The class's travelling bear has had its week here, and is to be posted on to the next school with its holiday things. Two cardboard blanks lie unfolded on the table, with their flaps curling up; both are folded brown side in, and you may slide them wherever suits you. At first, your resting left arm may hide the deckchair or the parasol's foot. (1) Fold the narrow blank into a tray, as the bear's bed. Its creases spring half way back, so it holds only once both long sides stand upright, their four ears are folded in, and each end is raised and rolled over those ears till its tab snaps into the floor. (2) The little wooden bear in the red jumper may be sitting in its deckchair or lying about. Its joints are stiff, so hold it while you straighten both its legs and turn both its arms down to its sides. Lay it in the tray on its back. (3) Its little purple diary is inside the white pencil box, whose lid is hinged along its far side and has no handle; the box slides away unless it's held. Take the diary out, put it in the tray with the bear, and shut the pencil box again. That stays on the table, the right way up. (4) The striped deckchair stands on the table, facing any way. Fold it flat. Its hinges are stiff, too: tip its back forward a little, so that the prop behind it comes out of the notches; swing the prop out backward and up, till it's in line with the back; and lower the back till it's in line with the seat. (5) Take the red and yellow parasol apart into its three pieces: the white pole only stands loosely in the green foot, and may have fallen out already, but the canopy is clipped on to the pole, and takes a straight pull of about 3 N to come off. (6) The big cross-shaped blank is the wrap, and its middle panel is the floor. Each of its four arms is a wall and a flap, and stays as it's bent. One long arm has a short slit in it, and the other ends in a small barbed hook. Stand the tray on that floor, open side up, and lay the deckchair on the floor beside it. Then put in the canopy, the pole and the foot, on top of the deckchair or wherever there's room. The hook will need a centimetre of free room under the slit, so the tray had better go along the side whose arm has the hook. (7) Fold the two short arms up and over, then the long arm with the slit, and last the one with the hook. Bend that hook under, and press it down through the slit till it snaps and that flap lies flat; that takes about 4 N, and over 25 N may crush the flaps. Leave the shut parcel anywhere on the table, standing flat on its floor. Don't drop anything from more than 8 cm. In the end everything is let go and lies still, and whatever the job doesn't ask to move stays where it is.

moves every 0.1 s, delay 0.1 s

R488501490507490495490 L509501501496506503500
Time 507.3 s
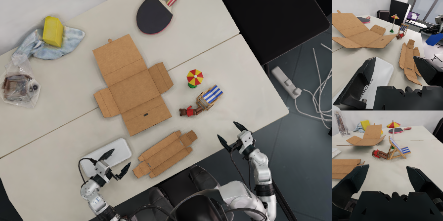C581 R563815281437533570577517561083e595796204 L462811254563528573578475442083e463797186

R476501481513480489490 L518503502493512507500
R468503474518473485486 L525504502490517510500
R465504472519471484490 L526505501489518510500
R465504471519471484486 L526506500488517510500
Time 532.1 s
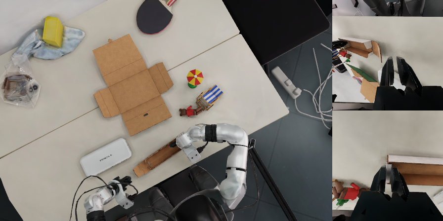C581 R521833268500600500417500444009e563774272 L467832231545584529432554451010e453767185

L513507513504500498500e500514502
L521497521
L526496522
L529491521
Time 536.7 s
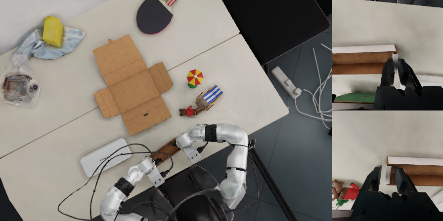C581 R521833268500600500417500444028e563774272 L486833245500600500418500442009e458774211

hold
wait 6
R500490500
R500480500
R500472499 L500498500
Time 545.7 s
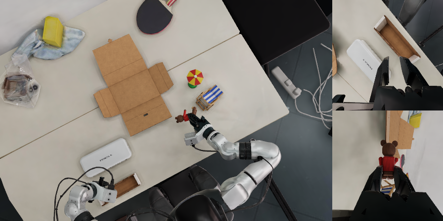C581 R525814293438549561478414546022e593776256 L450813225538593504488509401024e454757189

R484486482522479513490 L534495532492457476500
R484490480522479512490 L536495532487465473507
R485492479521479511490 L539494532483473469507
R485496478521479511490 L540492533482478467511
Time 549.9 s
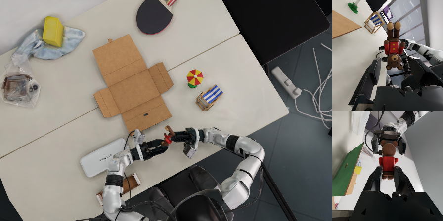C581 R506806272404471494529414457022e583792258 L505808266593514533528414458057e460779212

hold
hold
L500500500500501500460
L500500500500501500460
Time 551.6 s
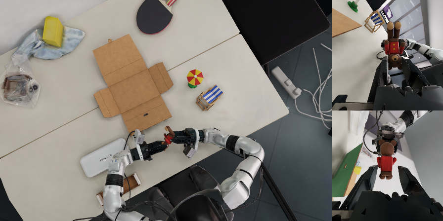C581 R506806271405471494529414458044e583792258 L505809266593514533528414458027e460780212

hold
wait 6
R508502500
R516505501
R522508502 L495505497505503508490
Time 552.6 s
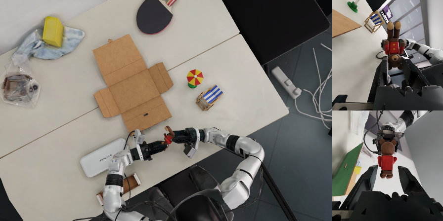C581 R508806272405470494530414458044e584791258 L505809266593514533528414458027e459779212

R523509502 L490510495510505516490
R517508501483501488500 L486516493514508522490
R512507500466502477500 L486518492514508523490e496498492
R507505498453502471492 L486519492515509523490e495499491
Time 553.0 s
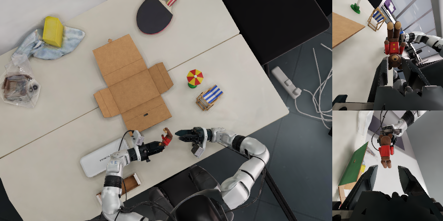C581 R515809274401483500516406471044e588785257 L501812264591528529540427445027e458778210

R504505495449502471492 L486517493516508523490
R503505494449503471491 L486517493516508524490
R503506493449503471495 L487518492515508524490
R500505492448503470493 L488520491514508523490
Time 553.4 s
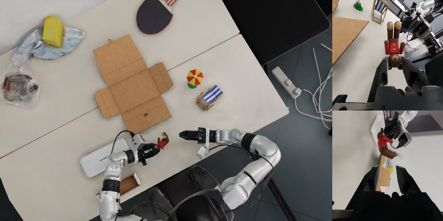C581 R516810274402517505484404521034e592774258 L496817262585545528550448431027e457777207

R498504493448504470495 L488519491515508523490
R497504493448505470493e494496506 L487519491515508523490
R499505494448505469495e489503510 L488519491515509523490
R497501496449505469493 L488519491515509523490
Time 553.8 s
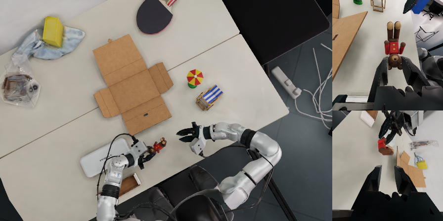C581 R515811272415551487456444570026e590769260 L492823259573561531554476419027e455775203

R497499497450505469495 L488518490515509523490
R497505495466505478490 L492518493510506515490
R496509493482504488492 L497517496505503508490
R493509492494501495491 L499517499501501503490
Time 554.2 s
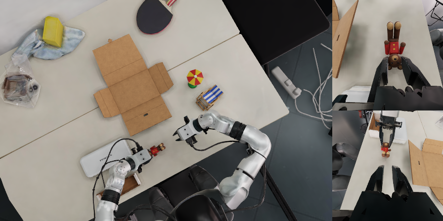C581 R512812270431562462451500587014e582771266 L489829256561571534549499413027e454775199

R488506493499500499494 L498517500
R487506493500500499489 L498512499
R487507493501501499492 L498507499
R492505497 L498504499
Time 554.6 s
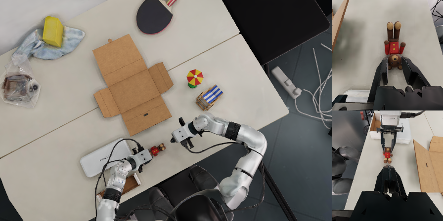C581 R508814267432562460451502587000e580773267 L489832256561571534549500413027e455776200

R497502500 L498504499
L498504499
L499503498
L500503498
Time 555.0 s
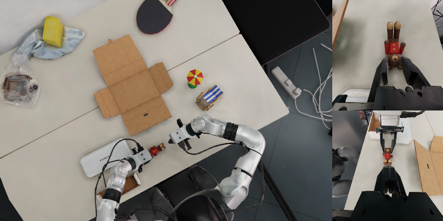C581 R507814267432562461452502588000e578774267 L488833256561572534549500413027e455777200

hold
hold
hold
hold
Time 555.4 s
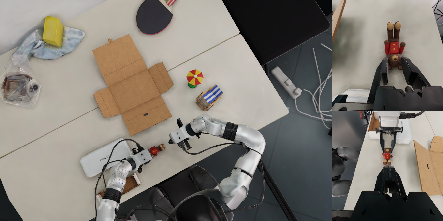C581 R507814267432563461452502587000e578774268 L488833256560572534549501413027e455777200

R489508494
R479515487
R473520484
R474521486
R485519492
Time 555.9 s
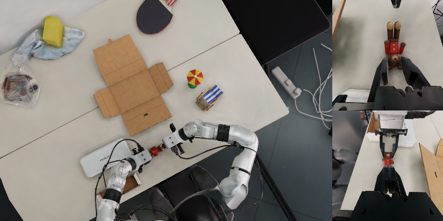C581 R499819261432562460451502587000e573778269 L488833256560572534549501413027e455777200

R496516499
R502514503
R502513501
R507514504
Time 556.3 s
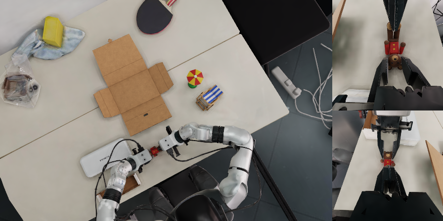C581 R496824260432562461451501587000e570782269 L488833256560572534549501413027e455777200

R515517507
R519522508499500497500
R520526509500501495500
R517526506499502495500
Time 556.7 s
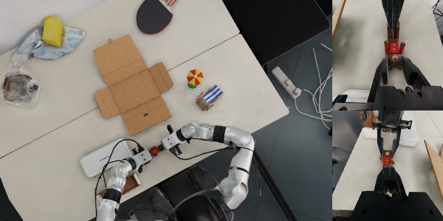C581 R498827263430560461451499587000e571783268 L488833256560572534549501413027e455777200

R508516501
R505511501
R505511500
R505500498500500496500
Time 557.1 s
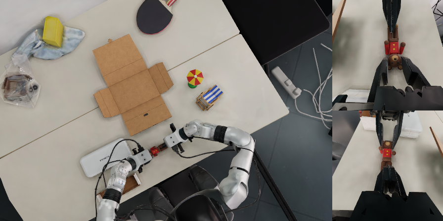C581 R500831264430560461450499587000e572784267 L488833256560572534549501413027e455777200

R503491497499501496500
R503486497499501496500
R499482496
R498487498e502499500
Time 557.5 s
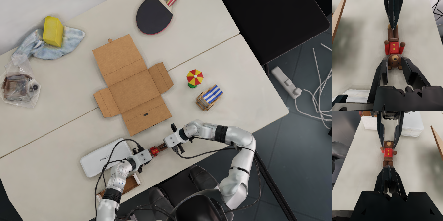C581 R501827263433563461451501587000e572783267 L488833256560572534549501413027e455777200

R498490499499500501524e502501499
R497490499500500501524
R497490498500500500516
R497490498
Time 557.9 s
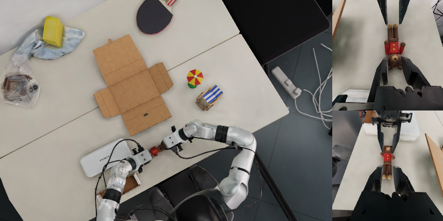C581 R500825263433563461451501587022e573782268 L488833256560572534549501413027e455777200

R498490499
R498490499
R498491499
R499494500
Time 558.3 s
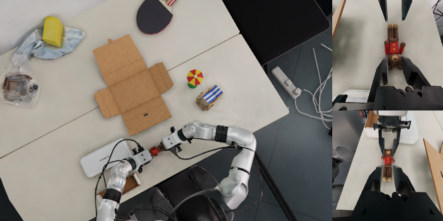C581 R499822262433563461451502587023e572781268 L488833256560572534549501413027e455777200

R500496501
R500497501
R500498501
R499498501
R500498501
R500498501
hold
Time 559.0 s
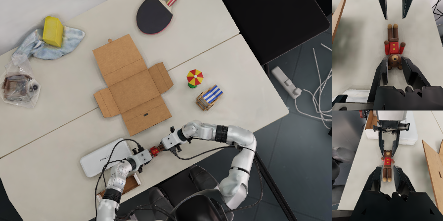C581 R499821262433563461451502587023e572780268 L488833256560572534549501413027e455777200

hold
hold
R490502494
R481504489
R476507485
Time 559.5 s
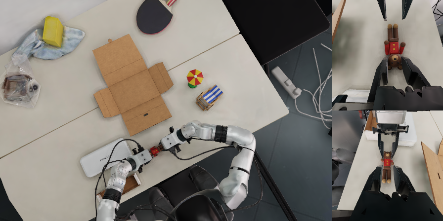C581 R497821261432562461451501587023e571781268 L488833256560572534549501413027e455777200

R477511486
R487516492
R497520499
R503520502
